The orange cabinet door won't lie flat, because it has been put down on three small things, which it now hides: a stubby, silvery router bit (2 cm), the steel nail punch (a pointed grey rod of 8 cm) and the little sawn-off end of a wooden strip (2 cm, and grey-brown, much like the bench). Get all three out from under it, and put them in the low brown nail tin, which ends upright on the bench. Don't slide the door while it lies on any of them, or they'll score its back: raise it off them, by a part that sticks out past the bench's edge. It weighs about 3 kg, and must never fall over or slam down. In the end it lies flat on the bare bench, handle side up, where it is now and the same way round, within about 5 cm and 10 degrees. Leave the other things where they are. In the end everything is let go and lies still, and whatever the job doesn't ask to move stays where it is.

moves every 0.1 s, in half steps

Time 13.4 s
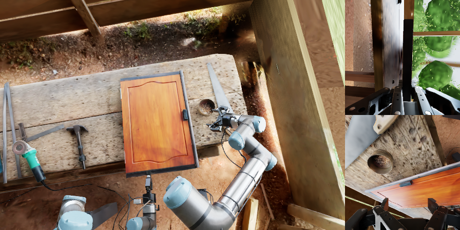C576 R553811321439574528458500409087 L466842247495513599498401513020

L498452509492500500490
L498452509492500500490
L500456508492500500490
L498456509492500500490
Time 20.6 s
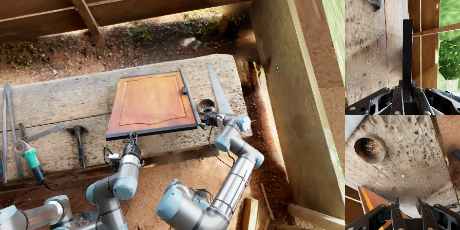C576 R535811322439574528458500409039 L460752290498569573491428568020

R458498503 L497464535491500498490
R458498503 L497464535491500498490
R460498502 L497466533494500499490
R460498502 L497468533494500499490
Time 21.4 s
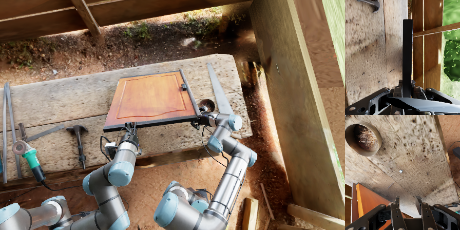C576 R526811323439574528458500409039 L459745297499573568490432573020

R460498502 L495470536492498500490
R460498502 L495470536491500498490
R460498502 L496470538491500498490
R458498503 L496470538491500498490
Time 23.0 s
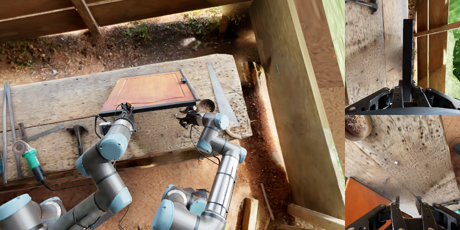C576 R510811324439574528458500409039 L457733311501580560489441580020

R484500501 L497490517496500501490
R484498501 L499492515
R486500501 L499492515
R488500500 L499494513496498501490
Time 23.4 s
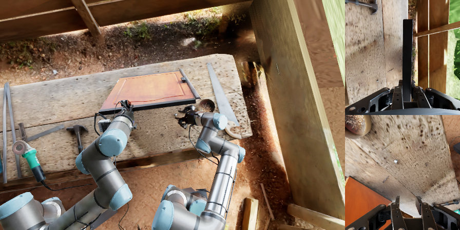C576 R509811324439574528458500409039 L457732313501581559489442580020

R488500500 L499494513
R490500500 L498494511
R490500500 L500496510
R492500500 L500496508
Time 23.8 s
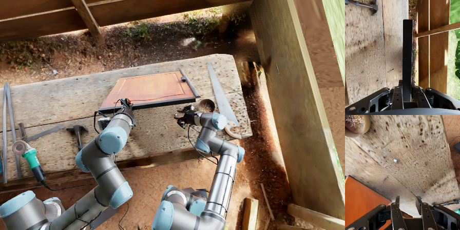C576 R508811325439574528458500409039 L457731314500582558489443581020

R492500500 L500496508
R492500500 L500496510498500498490
R492500500 L500496510
R492502500 L500496510
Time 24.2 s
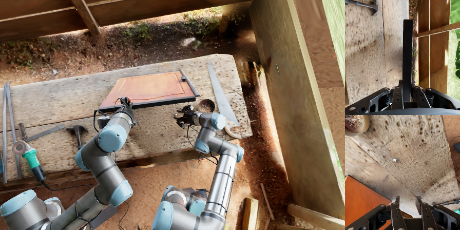C576 R507811325439574528458500409039 L457730315500582557489443581020

R492502500 L500496508
R492502500 L500496508
R492502500 L500496508
R492500500 L500496508
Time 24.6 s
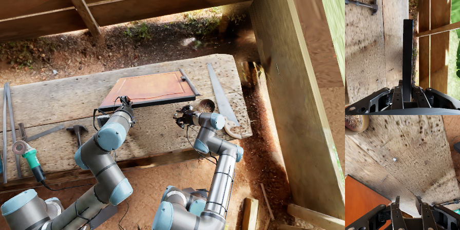C576 R506811325439574528458500409039 L457730315501582557489444582020

R494500499 L500498508
R496500499 L499498506
L501500504
hold
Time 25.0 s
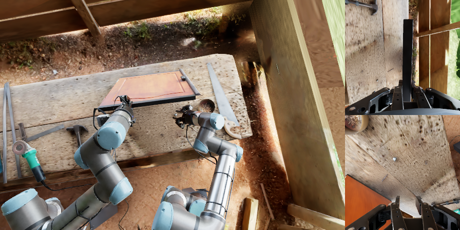C576 R505811325439574528458500409039 L457730316501582557489444582020

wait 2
R499502504498500498500
R499510513495504497500
R499524527492508493500
R499540543488512490500
R494558560485518487500
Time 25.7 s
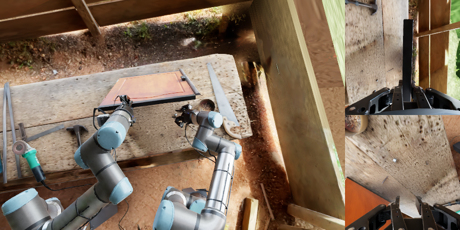C576 R505813326441576528456499410039 L457729316501582557488443582020

R490574578483524485500
R483588593482532481500
R475600605482538481500
R467610615484542481500
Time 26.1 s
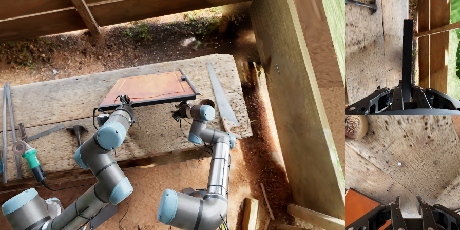C576 R503822335449582527447495415039 L457729316501582557488443582020

R457614619488548482500
R450618621490550484500
R442618616495552485500
R435614610500552488500
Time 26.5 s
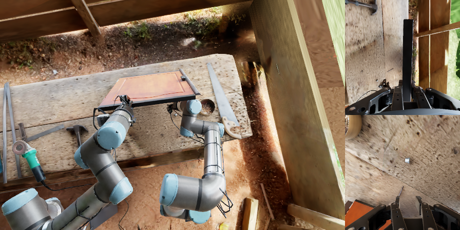C576 R497837351463587532429496429039 L457729316501582557488443582020

R433606600502550491500
R432596588505546495500
R438584574505542497500
R447568558506534499500
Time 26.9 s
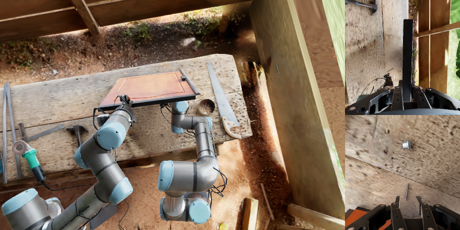C576 R489849362472587540417499444039 L457729316501582557488443582020

R460550541504526499500
R475532526504516501500
R487520515502510500500
R494510509
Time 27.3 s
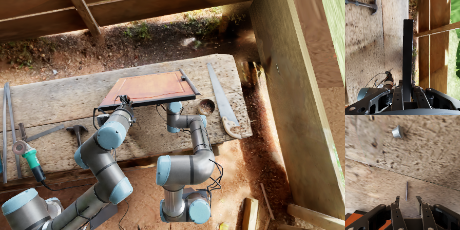C576 R486854366476587544412500452039 L457729316501582557488443582020

R497506507
R499504504
hold
hold
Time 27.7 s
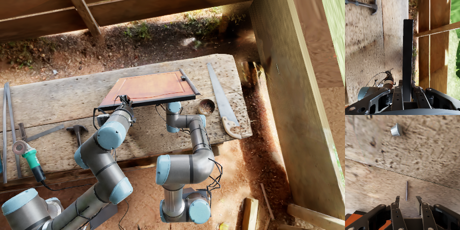C576 R485854366476587544412500453039 L457729316501582557488443582020

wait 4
R499510504
R496520509
R493530516
R490536519
R488540521
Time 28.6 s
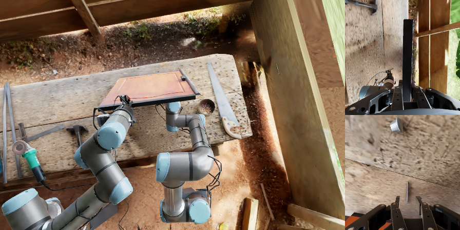C576 R485858368477587544412500452039 L457729316501582557488443582020

R488540521
R488538521
R490536519
R491530516
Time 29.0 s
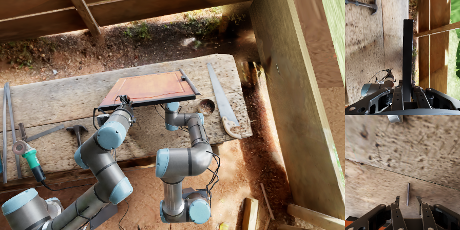C576 R483862370477587544412500452039 L457729316501582557488443582020

R494524511
R495516507500500502460
R497508505500500502460
R498504502500500502460
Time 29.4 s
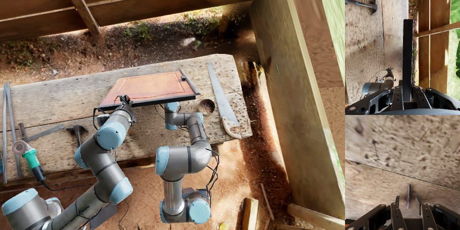C576 R483864371476587544412500452035 L457729316501582557488443582020

hold
R500500500500500500469
R500500500500500500485
R500500500500500500493
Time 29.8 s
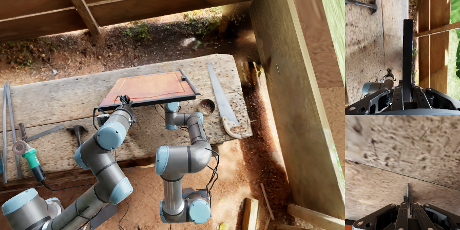C576 R483864371476587544412500452006 L457729316501582557488443582020

R500500500500500500493
R500500500500500500493
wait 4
R503490495
R506480491
R509468484
R510460480
R512456477
R512454477
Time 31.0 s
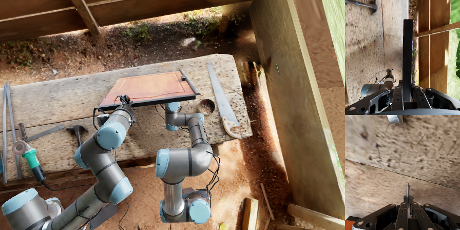C576 R484861369476587544412500453006 L457729316501582557488443582020

R512454477
R512456477
R509466484
R506476489
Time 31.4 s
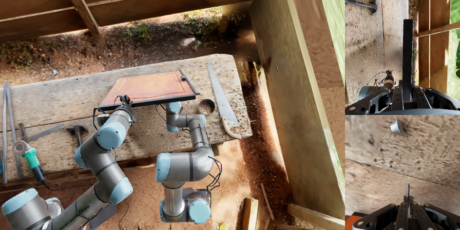C576 R485856367476587544412500453006 L457729316501582557488443582020

R503486493
R501492496
R501496496
hold
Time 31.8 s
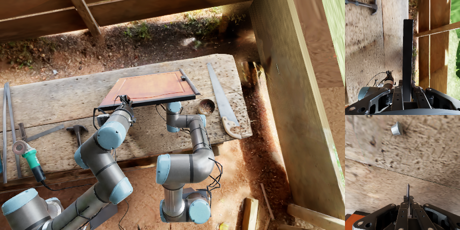C576 R485855367476587544412500452006 L457729316501582557488443582020

hold
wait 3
R521498502
R582494501500500498493
R665486496497500496493
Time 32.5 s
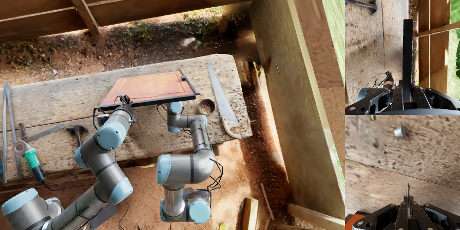C576 R489854366476587544412500452006 L457729316501582557488443582020

R749478481
R719480481
R761474460
R781472437
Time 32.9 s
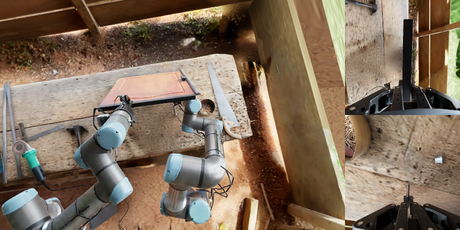C576 R517852364477587543412500452006 L457729316501582557488443582020

R727476445
R732474429500500502493
R709476424503500504493
R674480431
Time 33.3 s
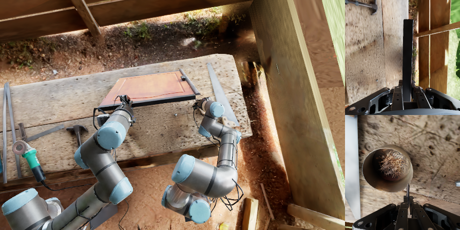C576 R545848356477587543412500452006 L457729316501582557488443582020

R624484448
R575490466
R539494482
R519498492
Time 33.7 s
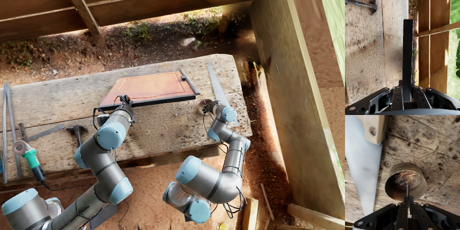C576 R557847351476587544412500452006 L457729316501582557488443582020

R507500496
hold
hold
hold
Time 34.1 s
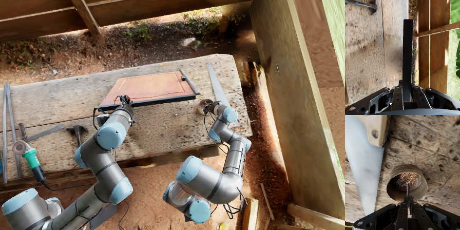C576 R558847351476587544412500452006 L457729316501582557488443582020

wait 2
R498512502
R498524502
R500536500
R500546500
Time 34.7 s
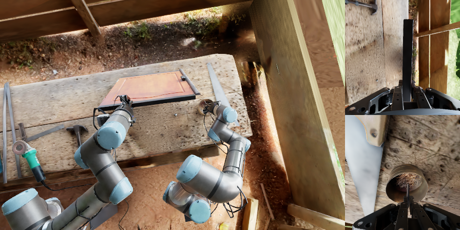C576 R558849351476587544412500452006 L457729316501582557488443582020

R500550498
R500552498
R500552498500502500493
R500544500
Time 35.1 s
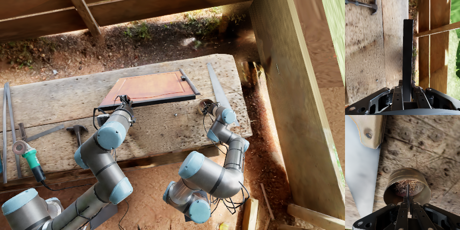C576 R558855351476587544412500452006 L457729316501582557488443582020

R500538500
R500532500
R500522500500500500514
R500516498500500500514
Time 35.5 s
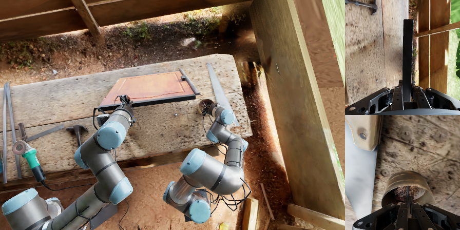C576 R557858351476586544412500453006 L457729316501582557488443582020

R500510498500500500514
R500506498500500500514
R500504500500500500511
hold
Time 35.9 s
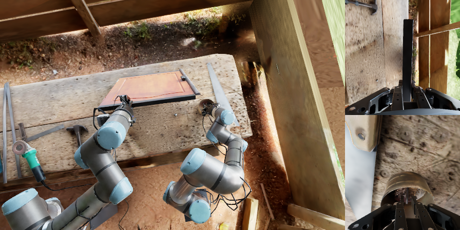C576 R557859351476586544412500453020 L457729316501582557488443582020

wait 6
R502486500
R502474500
R500464500
R502456500
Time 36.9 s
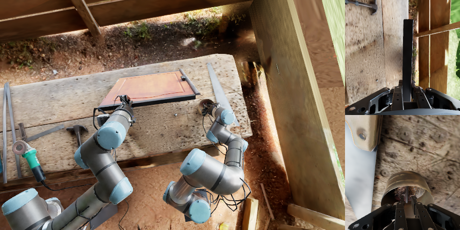C576 R557858351476587544412500453020 L457729316501582557488443582020

R500452500500500500520
R500450500500500500520
R500448500500500500520
R502446500500500500520
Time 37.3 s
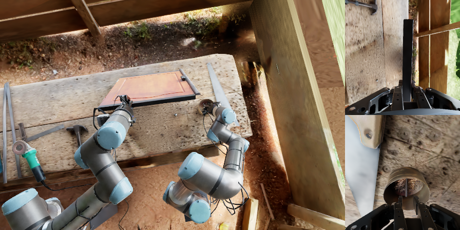C576 R557853351476587544412500453028 L457729316501582557488443582020

R502458500500500500511
R502470500
R502482500
R502488502
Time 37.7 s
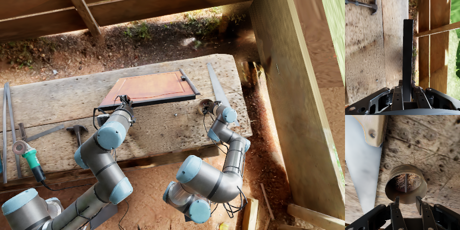C576 R557848351476587544412499453039 L457729316501582557488443582020

R502494502
hold
hold
hold
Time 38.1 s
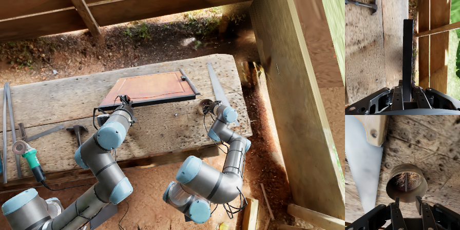C576 R558847351476587544412500453039 L457729316501582557488443582020

hold
R474504493497494496500
R409510474492476491500
R318518438484450483500
R229526387478422474500
R264522396481430477500
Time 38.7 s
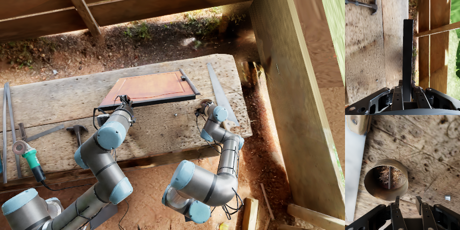C576 R540849346475590535421502439039 L457729316501582557488443582020

R227524348478414472500
R301518378483434479500
R280520335481420475500
R338516370486438480500
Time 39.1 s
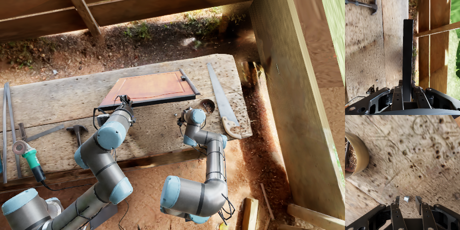C576 R512851330475595520444503417039 L457729316501582557488443582020

R327518338483426477500
R339516327483424475500
R365514342485432479500
R406510381489450484500
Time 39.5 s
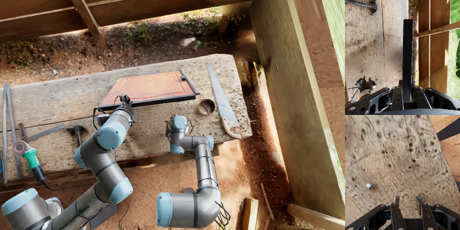C576 R493853311480598507471501404039 L457729316501582557488443582020

R443506422494468489500
R471504457497484495500
R487502476497492496500
R493502487
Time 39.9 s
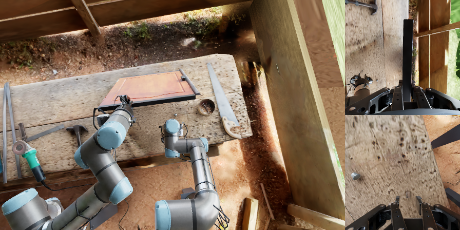C576 R488853304483598504481500402039 L457729316501582557488443582020

R496502493
R499502494
hold
hold
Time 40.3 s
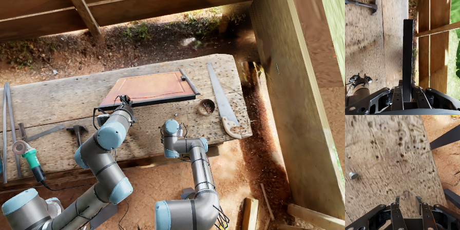C576 R487854303483599503481500402039 L457729316501582557488443582020

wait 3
R499510504
R495522505
R491534506502502502500
R489542504
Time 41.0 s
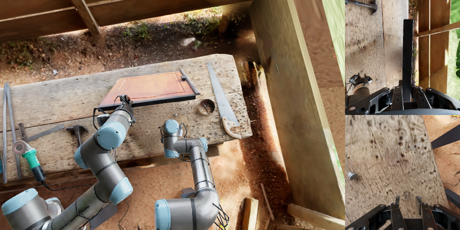C576 R487856304483599503481500402039 L457729316501582557488443582020

R487546505
R486548503
R486546503
R488544502
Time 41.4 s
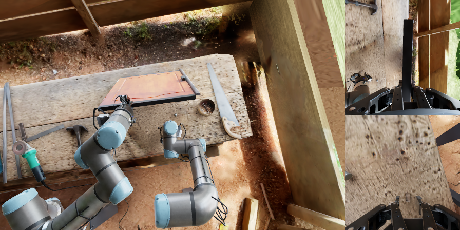C576 R486861304483598504481500402039 L457729316501582557488443582020

R490536502
R492530502
R496520501500502500460
R496512499500502500460
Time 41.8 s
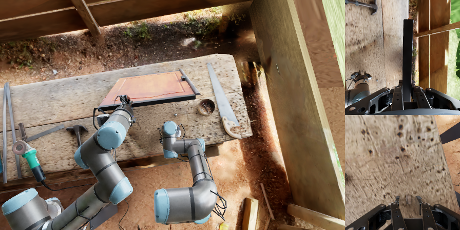C576 R485864305483598504481500402039 L457729316501582557488443582020

R498508498500502500460
R498504498
R500504500500500500469
R500502500500500500485
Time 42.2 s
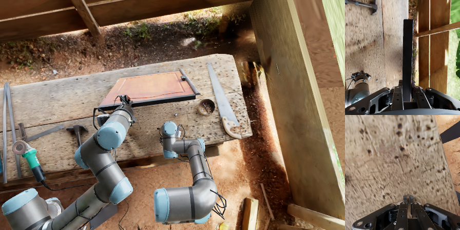C576 R484865305483598504480501402008 L457729316501582557488443582020

R500502500500500500491
R500502500500500500491
R500502498498500500491
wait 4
R502490498
R504478497
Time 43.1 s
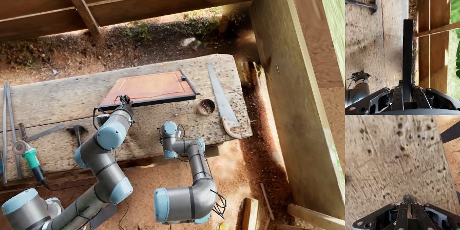C576 R484865305483598504480500402008 L457729316501582557488443582020

R505466497
R508454500
R509448502
R511446502
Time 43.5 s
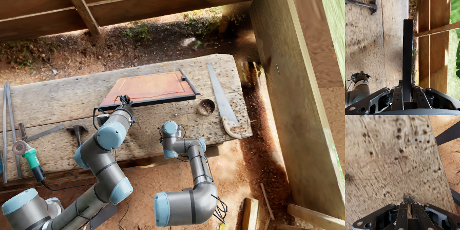C576 R485862304483598503480500402008 L457729316501582557488443582020

R510446500
R508448500
R506460501
R504472501
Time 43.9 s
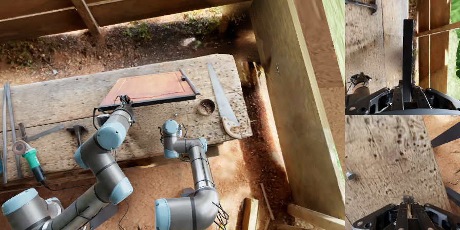C576 R486855304483598503480500402008 L457729316501582557488443582020

R502482502
R502490502
R500494502
hold
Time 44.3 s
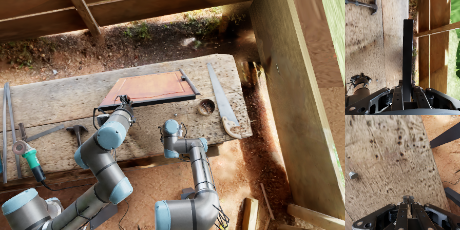C576 R486854304483598503480500402008 L457729316501582557488443582020

hold
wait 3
R514500520
R557494566
R621486632
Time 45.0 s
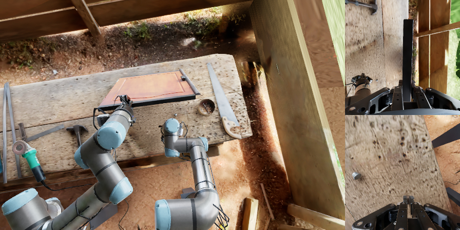C576 R489853307482598504480500402008 L457729316501582557488443582020

R702480693500500498491
R682482666
R743480686
R689486634
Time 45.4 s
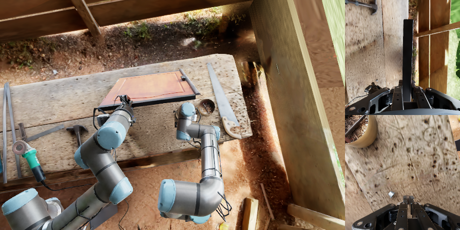C576 R511851328483598504480500402008 L457729316501582557488443582020

R747486645
R693492603
R739492606
R748494593
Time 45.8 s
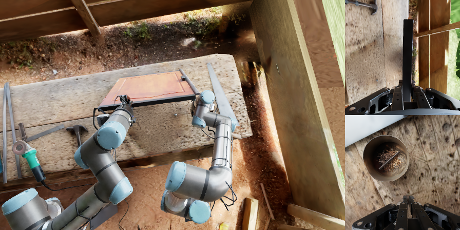C576 R537849343483599504480500402008 L457729316501582557488443582020

R700496569
R670498550
R608500529
R566500515
